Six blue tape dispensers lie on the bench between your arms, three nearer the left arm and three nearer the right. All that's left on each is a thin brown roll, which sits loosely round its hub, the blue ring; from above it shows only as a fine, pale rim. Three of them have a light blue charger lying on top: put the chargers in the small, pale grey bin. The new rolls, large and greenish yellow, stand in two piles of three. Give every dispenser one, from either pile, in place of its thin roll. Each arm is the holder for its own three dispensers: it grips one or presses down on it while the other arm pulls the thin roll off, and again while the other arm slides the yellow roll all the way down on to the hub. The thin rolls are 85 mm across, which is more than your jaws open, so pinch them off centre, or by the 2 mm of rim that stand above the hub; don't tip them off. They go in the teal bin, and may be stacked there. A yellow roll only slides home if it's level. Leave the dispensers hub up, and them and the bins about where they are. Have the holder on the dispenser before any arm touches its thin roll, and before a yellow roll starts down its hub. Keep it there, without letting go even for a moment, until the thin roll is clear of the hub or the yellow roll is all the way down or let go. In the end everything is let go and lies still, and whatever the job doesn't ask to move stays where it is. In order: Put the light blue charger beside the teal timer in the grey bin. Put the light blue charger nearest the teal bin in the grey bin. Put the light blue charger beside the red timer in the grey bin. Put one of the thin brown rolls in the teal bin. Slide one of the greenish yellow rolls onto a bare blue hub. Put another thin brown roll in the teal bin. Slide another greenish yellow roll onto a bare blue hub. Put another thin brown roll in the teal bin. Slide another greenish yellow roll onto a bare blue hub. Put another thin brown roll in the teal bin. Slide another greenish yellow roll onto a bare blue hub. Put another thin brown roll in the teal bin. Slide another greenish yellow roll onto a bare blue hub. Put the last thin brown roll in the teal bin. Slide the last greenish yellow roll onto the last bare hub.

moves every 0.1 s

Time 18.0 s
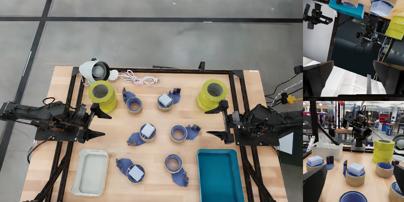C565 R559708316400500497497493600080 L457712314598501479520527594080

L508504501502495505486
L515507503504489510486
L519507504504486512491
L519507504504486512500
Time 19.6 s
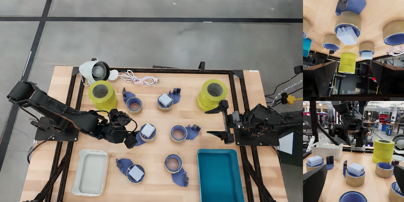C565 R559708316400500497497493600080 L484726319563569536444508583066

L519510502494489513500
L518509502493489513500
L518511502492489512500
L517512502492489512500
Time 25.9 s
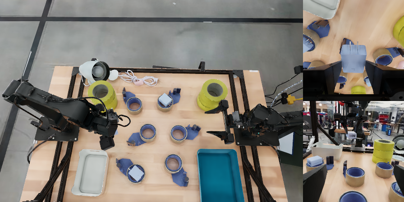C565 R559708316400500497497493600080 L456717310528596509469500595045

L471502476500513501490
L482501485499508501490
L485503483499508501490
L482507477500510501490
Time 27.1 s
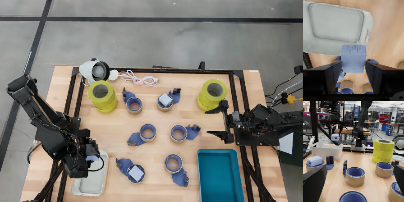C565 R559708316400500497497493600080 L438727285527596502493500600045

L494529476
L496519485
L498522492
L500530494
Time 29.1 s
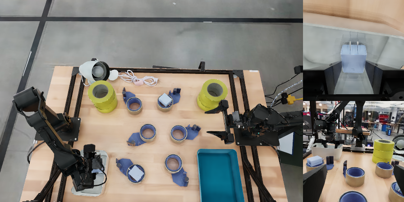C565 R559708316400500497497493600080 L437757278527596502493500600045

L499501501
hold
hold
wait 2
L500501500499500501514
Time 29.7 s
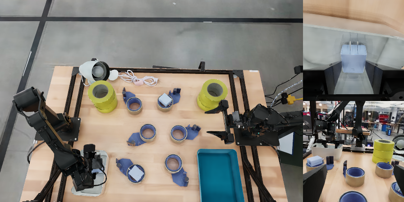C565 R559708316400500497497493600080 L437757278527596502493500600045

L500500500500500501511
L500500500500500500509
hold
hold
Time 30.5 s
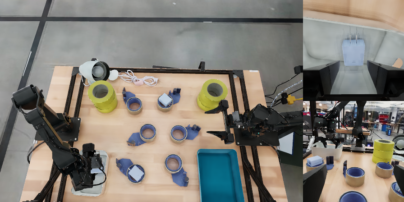C565 R559708316400500497497493600080 L437751278527596502493500600054

L500455501500503500500
L509457499500509499511
L518464498500513498511
L528476495500515498507
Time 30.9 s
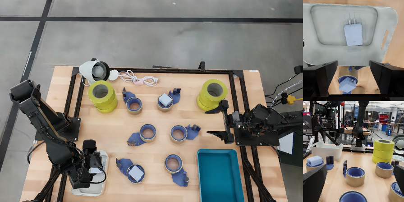C565 R559708316400500497497493600080 L442736277528596498506500600064

L533485494499515498500
L532490494500513498500
L533494494500513498500
L535497493500514498500
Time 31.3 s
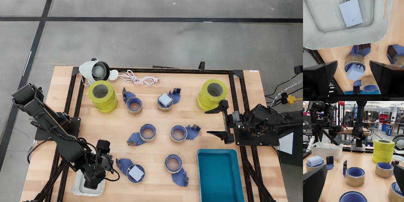C565 R559708316400500497497493600080 L455732275529595493524500597065

L534499494499514498500
L533500493499513498500
L535502494500513498500
L534502494500513498500
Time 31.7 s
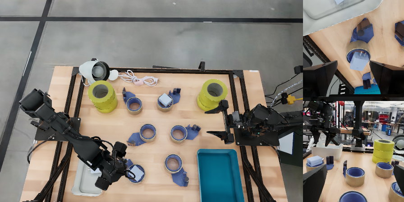C565 R559708316400500497497493600080 L469733273529595486542500591065

L531503494500512499500
L526504494499511499500
L522505496499509499500
L518504497500507499500
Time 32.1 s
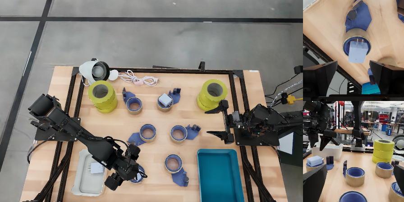C565 R559708316400500497497493600080 L479735272528594482554500584065

L515503497500506500500
L510504498500505499500
L506506499500504499500
L505507499500503500500
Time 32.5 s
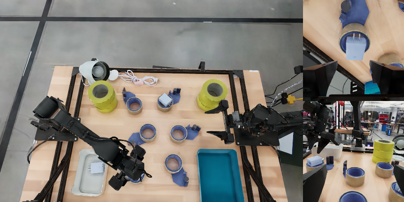C565 R559708316400500497497493600080 L483737271527594480559500581065

L504505500
L504504499499502500500
L503503498499503500500
L503504499
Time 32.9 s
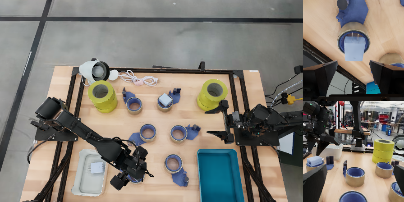C565 R559708316400500497497493600080 L485738270526594478562501579065

L503504499500502500500
L502502500
hold
hold
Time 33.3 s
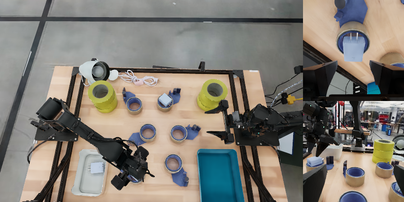C565 R559708316400500497497493600080 L485739270526594478563501578065

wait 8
L499508500501501499500
L500515500
L500519500
L500519500
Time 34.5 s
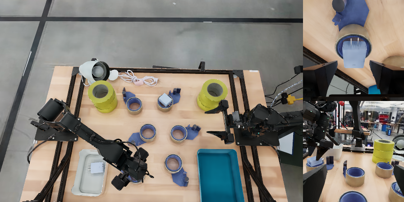C565 R559708316400500497497493600080 L485745270526594478563500577065

L500512500
L500505500
L501499501500499500460
L501499500500500500460
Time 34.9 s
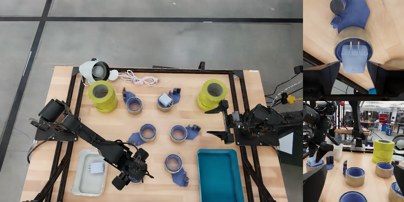C565 R559708316400500497497493600080 L485747270526594478563500577049

L500499500500500500460
L500499499500500500460
L500499500500500500460
L501499501500500499460
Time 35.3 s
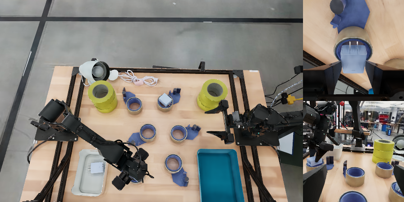C565 R559708316400500497497493600080 L485747270526594478563500577045

L500492500
L500484500
L500479500
L499480500
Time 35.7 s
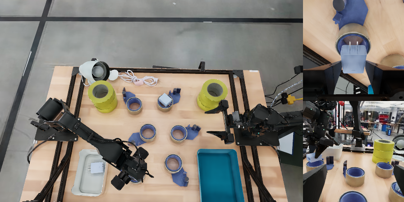C565 R559708316400500497497493600080 L485741270527594478563500577045

L500487500
L499496499
hold
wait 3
L500492500501498501490
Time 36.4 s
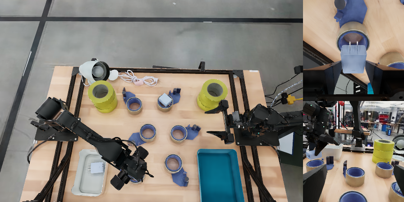C565 R559708316400500497497493600080 L485738270527594478563500578045

L499484502501495502490
L496470507501491502490
L491461511501488503490
L482457518502485504490
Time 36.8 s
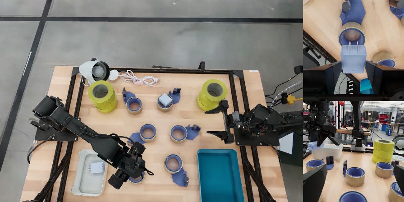C565 R559708316400500497497493600080 L482726274526595484552500585045

L475460523502484504490
L470471521501486504490
L470480517501489503490
L471487515501490503490
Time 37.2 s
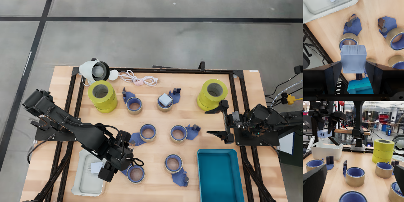C565 R559708316400500497497493600080 L471715281524597490536500593045

L468493510501490503490
L464499505500489504490
L464501502500489504490
L467505496500490503490
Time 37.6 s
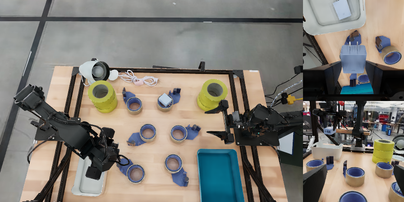C565 R559708316400500497497493600080 L457714283521598494522501598045

L467511490501490503490
L468514487501489504490
L473516484500492503490
L476519481500494502490
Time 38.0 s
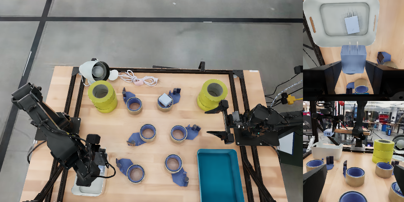C565 R559708316400500497497493600080 L445719277518598498510501600045

L478521480500496501490
L482524481500497501490
L486527480
L488528481
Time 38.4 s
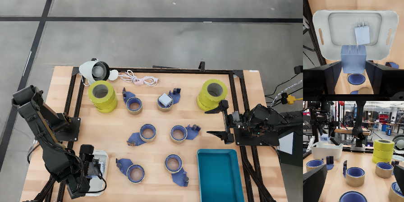C565 R559708316400500497497493600080 L438729269517598498507501600045

L491531486
L495535490
L498532492
L499527495
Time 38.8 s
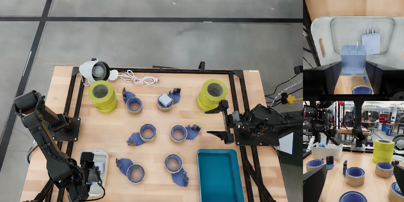C565 R559708316400500497497493600080 L436741265517598498507501600045

L499522498
L500520500
L501516500
L500510500
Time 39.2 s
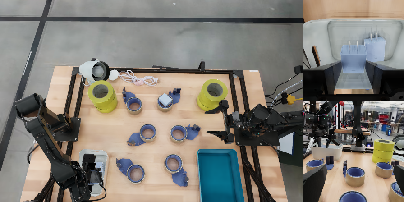C565 R559708316400500497497493600080 L436749265517598498507501600045

L500507500
L500508500
L500508500
L500507500
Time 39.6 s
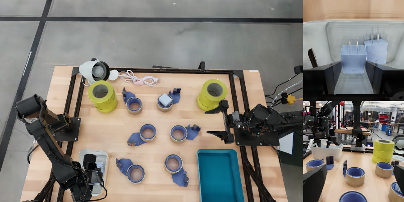C565 R559708316400500497497493600080 L436752265517598498507501600045

L500506501
L500506500
L500505500
L500505499
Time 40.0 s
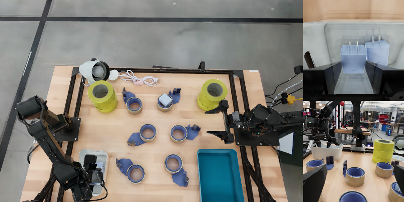C565 R559708316400500497497493600080 L436754265517598498507501600045

L500504500
hold
hold
hold
hold
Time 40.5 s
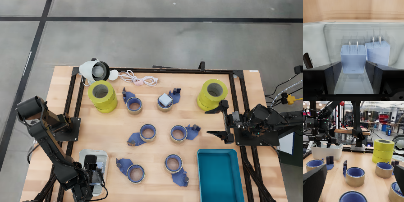C565 R559708316400500497497493600080 L436754265517598498507501600045

L500500500500500500514
L500500501500500500511
L500500500500500500509
hold
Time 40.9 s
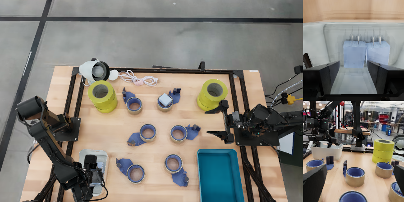C565 R559708316400500497497493600080 L436754265517598498507501600055

hold
hold
L500487499
L500476499
L501466502500501500500
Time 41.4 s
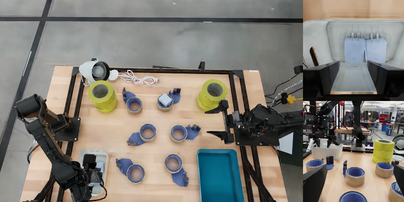C565 R559708316400500497497493600080 L436748265517598498507501600055

L502464505500502499500
L511469512499504498511
L518479521500505497511
L516488519500504498507
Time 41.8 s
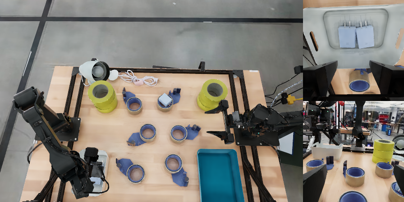C565 R559708316400500497497493600080 L441737270520598496512501599064

L516493520500504498500
L520495524500505497500
L524496529501506497500
L516497519500504498500
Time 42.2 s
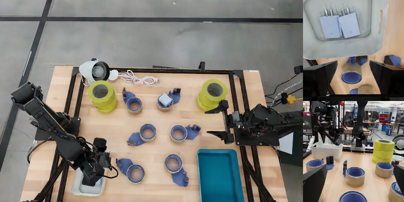C565 R559708316400500497497493600080 L449735280523597495518500598065

L515499519500504498500
L519498523500505497500
L525498529500506497500
L516499519500504498500
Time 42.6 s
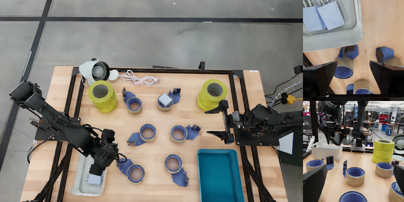C565 R559708316400500497497493600080 L457735289525596493525500597065

L515499518499504498500
L519499523500505498500
L525499530500506497500
L516500519500504498500
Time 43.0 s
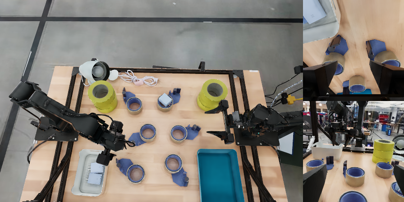C565 R559708316400500497497493600080 L464734298528596491531500595065

L517499518499504498500
L520499523499505498500
L525498529500506497500
L517498519500504498500
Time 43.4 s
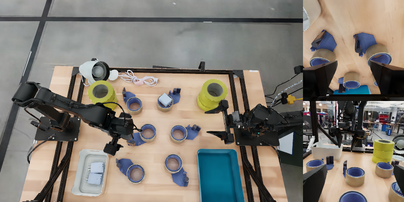C565 R559708316400500497497493600080 L472734307530595488537500593065

L516499519499504498500
L520499522499505498500
L525499528500506497500
L517499518500504498500
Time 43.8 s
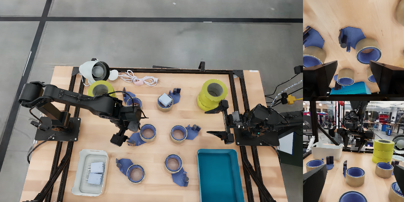C565 R559708316400500497497493600080 L480734316532594486542500591065

L516499519499504498500
L519499523499505498500
L524498529499506497500
L516499519499504498500
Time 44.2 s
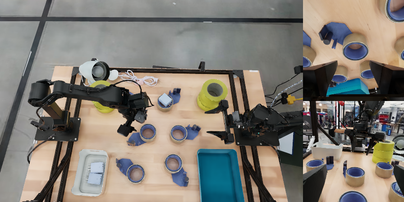C565 R559708316400500497497493600080 L488733325533593482548500588065

L516499519499504499500
L519500523499505499500
L524498528499506497500
L515500518499504498500
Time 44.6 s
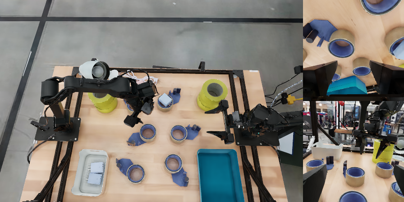C565 R559708316400500497497493600080 L495733334534591478553500585065

L516499519499504499500
L521499523499505498500
L525499529499506497500
L516499518500504498500
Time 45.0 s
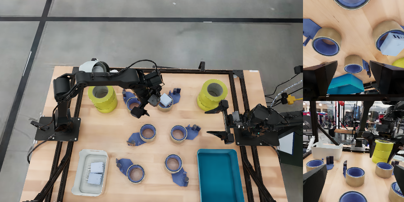C565 R559708316400500497497493600080 L503733343535590475559500581065

L515500518499504499500
L520500523499505499500
L523499529499506498500
L516500519499504498500
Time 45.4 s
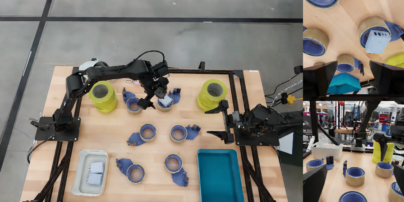C565 R559708316400500497497493600080 L511733352535589471564500577065

L514502516499503498500
L515504517499503499500
L514505518499504499500
L511503513499504499500
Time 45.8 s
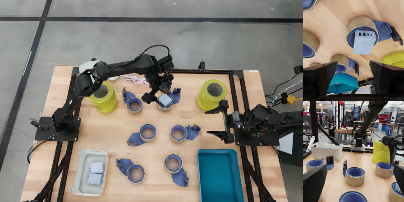C565 R559708316400500497497493600080 L516735358535588468567500574065

L510502510499503499500
L506501506
L503504505
L502506503499501500500
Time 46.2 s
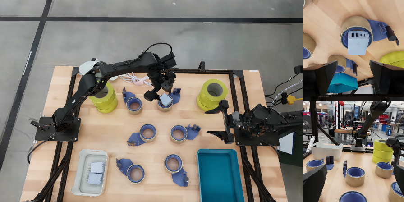C565 R559708316400500497497493600080 L519736361535588467568500573065

L503506503
L503505503500501499500
L502505502
L502505502500501500500
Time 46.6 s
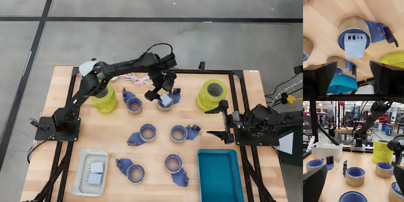C565 R559708316400500497497493600080 L520738362535587466569500572065

L501505503
L501504503499501500500
L501502502
hold
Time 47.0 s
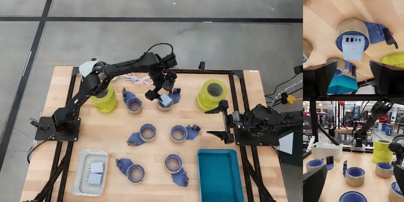C565 R559708316400500497497493600080 L520739362535587465570501571065

hold
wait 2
L500508500500501499500
L500514501
L499519501
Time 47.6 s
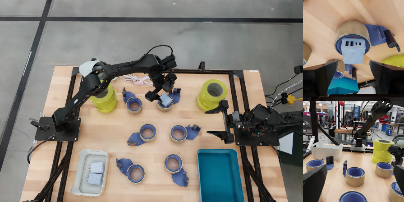C565 R559708316400500497497493600080 L520743362535587465571500571065

L499520501
L499511501
L500505500
L500500501501501500460
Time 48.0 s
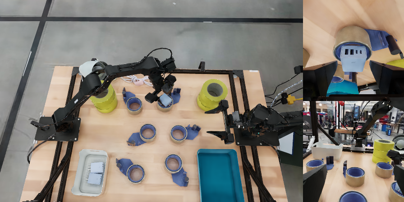C565 R559708316400500497497493600080 L520747363535587465571500571059

L500499500501501500460
L500499500500500500460
L499500500500500500460
L499501500500500500460
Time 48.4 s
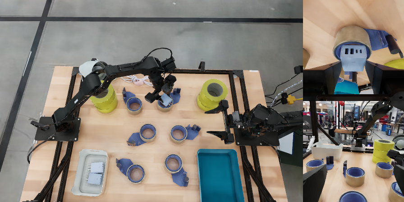C565 R559708316400500497497493600080 L520747363535587465571500570045

L500500500500500500460
L500493500
L500483500
L500479500
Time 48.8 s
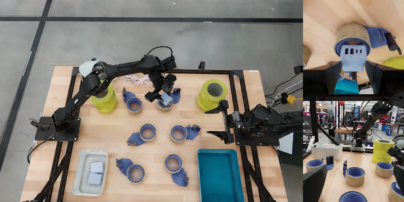C565 R559708316400500497497493600080 L520743363535587465571500570045

L499479500
L500488500
L500496501
hold
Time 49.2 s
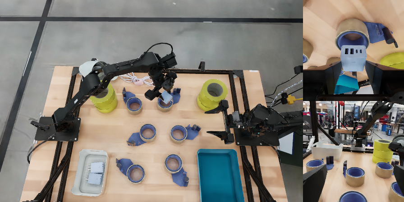C565 R559708316400500497497493600080 L520739363535587465571500570045

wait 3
L489500498500498500490
L478501497501497501490
L470500494501495501490
L466498491501494501490
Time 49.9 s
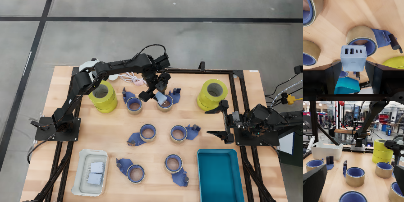C565 R559708316400500497497493600080 L511739361536587467568500574045

L466499489501494501490
L467498487501495501490
L467497485500495501490
L467497484500494501490
